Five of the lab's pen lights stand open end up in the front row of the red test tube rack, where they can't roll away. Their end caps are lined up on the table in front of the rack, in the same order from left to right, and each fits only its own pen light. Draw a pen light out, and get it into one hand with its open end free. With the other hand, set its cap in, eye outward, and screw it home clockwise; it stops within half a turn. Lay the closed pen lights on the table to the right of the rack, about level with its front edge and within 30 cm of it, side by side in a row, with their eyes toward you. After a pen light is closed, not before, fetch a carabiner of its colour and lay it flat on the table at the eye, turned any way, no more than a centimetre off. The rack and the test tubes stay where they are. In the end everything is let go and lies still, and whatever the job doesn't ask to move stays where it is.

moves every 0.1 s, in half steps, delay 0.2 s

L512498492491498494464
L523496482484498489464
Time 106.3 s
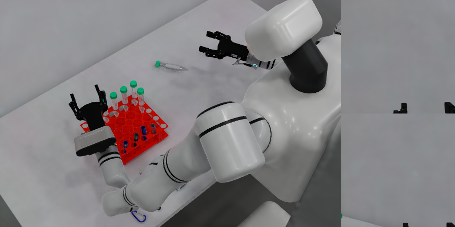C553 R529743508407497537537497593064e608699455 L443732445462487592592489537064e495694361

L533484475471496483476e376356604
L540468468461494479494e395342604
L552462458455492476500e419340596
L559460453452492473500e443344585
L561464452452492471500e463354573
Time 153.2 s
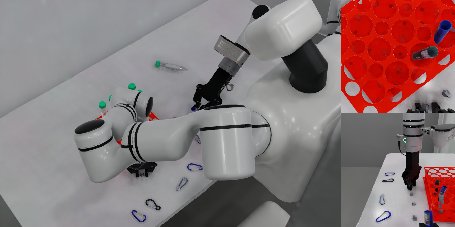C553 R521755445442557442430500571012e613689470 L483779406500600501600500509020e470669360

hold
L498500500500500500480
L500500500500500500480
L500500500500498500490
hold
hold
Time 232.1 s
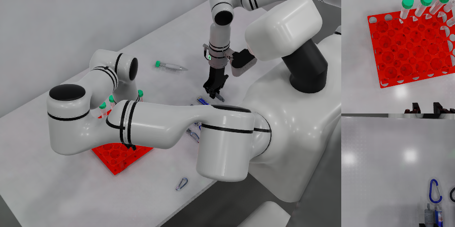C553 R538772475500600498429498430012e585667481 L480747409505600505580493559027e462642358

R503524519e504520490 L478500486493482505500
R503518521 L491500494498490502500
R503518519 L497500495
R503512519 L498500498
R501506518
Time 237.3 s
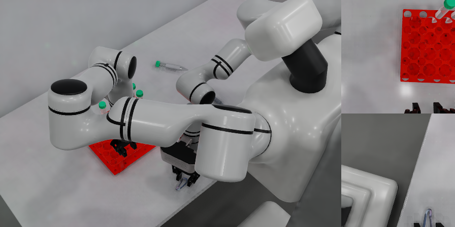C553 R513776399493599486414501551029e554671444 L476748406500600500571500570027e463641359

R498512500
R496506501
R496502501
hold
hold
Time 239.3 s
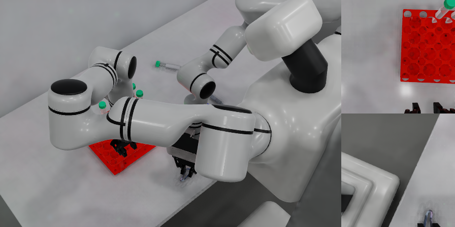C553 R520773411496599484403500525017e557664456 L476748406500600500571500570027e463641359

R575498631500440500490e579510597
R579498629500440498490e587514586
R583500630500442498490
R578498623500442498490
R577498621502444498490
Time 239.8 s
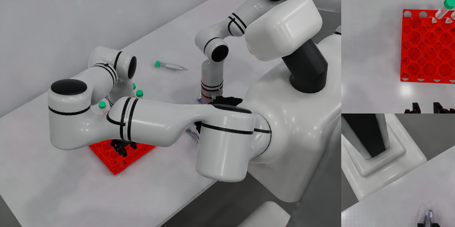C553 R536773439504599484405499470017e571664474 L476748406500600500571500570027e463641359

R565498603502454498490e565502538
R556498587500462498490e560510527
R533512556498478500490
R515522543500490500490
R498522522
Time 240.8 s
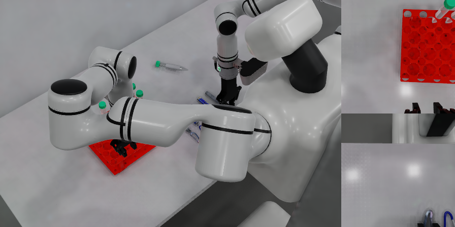C553 R550778467511599488426500433017e584666482 L476748406500600500571500570027e463641359

hold
hold
R500496498500500500514
R500494498500500500510
R500474500500500500508
R499456504
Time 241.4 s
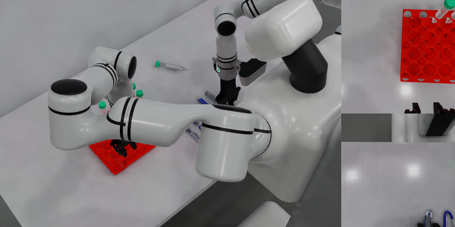C553 R550778466510599488426500433026e583666482 L476748406500600500571500570027e463641359

R483444507504498503500
R468442509508498503500
R435442511511496508500
R415444512512494512500e462476487
R415452512512494512500e462482485
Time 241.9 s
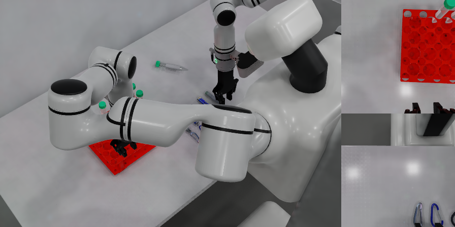C553 R543765467508599492427500432026e581659483 L476748406500600500571500570027e463641359

R432462508511496508500
R452474506509498506500
R465482504505498505500
R486492502
R496496501
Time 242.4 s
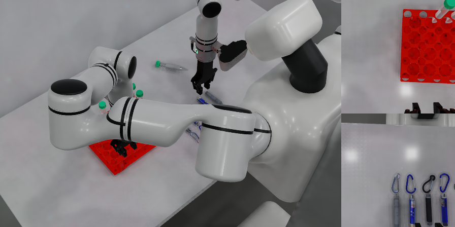C553 R527757469500600500429500430026e574655480 L476748406500600500571500570027e463641359

hold
hold
hold
hold
hold
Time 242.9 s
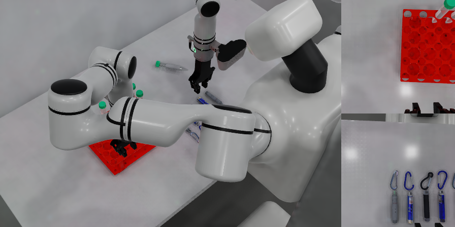C553 R526756469500600500429500430026e573655480 L476748406500600500571500570027e463641359

hold
hold
hold
hold
hold
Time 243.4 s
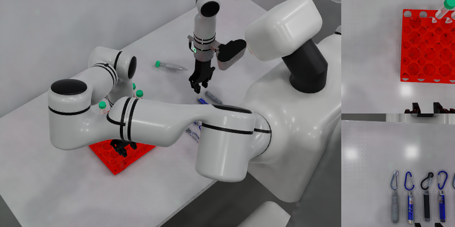C553 R526756469500600500429500430026e573655480 L476748406500600500571500570027e463641359

hold
hold
hold
hold
hold
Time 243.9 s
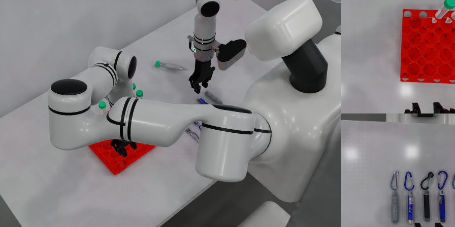C553 R526756469500600500429500430026e573655480 L476748406500600500571500570027e463641359

done
